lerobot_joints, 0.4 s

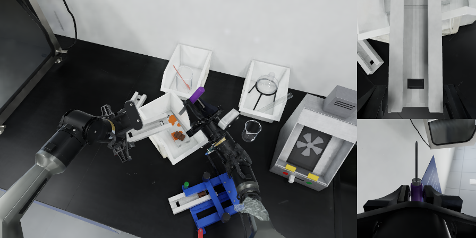R joints 23 152 -128 -41 -53 64, 568 75 245, 48 79 39, -87 37 31, 18. L joints -7 104 -91 -3 57 43, 443 235 177, 43 -9 -90, -70 -65 -27, 47. Camera 171 -8 790, 51 16 -84, 30 -95 1
{"right_j1.pos": 23.0, "right_j2.pos": 151.7, "right_j3.pos": -127.8, "right_j4.pos": -40.7, "right_j5.pos": -52.8, "right_j6.pos": 64.4, "right_grip.pos": 18, "left_j1.pos": -7.3, "left_j2.pos": 104.2, "left_j3.pos": -91.1, "left_j4.pos": -2.7, "left_j5.pos": 57.5, "left_j6.pos": 43.0, "left_grip.pos": 48}

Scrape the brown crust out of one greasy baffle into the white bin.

{"right_j1.pos": 20.8, "right_j2.pos": 134.2, "right_j3.pos": -94.3, "right_j4.pos": -34.0, "right_j5.pos": -53.3, "right_j6.pos": 43.3, "right_grip.pos": 0, "left_j1.pos": -8.2, "left_j2.pos": 97.2, "left_j3.pos": -82.4, "left_j4.pos": 2.2, "left_j5.pos": 58.6, "left_j6.pos": 22.8, "left_grip.pos": 4}
